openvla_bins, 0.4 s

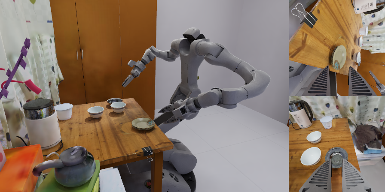R -168 -92 1560, -63 77 -8, -36 -21 91, 31. L 110 123 1089, -63 36 69, -45 -89 6, 58. Camera 614, 0 -94 -34

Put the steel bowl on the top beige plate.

89 181 174 41 211 115 69 128 128 128 128 128 128 127
